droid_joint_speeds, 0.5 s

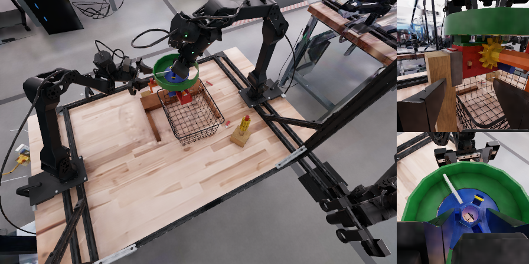R joints -2 91 99 -67 24 32, 87 -83 291, 42 44 -79, 75 -67 3, 37. L joints 41 122 66 63 71 -6, 180 -6 195, -51 -86 3, -86 51 0, 57. Camera -445 102 774, 44 -23 -87, -46 -89 1

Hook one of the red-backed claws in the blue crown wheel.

[0.07, -0.02, 0.14, -0.18, 0.04, 0.06, 0.55, 0.00, 0.00, 0.00, 0.00, 0.00, 0.00, 0.27]
